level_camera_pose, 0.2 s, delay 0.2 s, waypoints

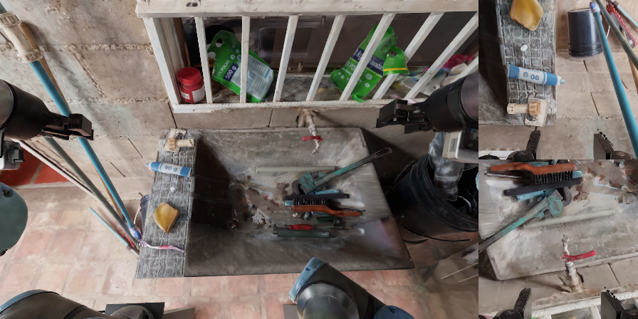R 335 365 314, -4 88 47, -99 -10 12, 60. L -337 380 293, 0 91 41, -100 1 -3, 46. Camera 773, 1 85 52, 100 -1 0
R584591328496588547401490512060 L416595323500591541400501497046

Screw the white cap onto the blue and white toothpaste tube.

R564606336498589545435464567060 L429619331500598521400501497036
